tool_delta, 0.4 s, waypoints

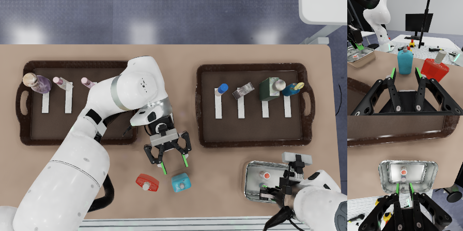R 321 775 -151, 0 100 2, 100 1 -9, 35. L 26 782 -82, 32 26 -91, -94 1 -33, 65. Camera 854, 3 99 10, 100 -3 0

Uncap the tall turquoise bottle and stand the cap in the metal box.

R500501466500499500499 L500500500500500500499
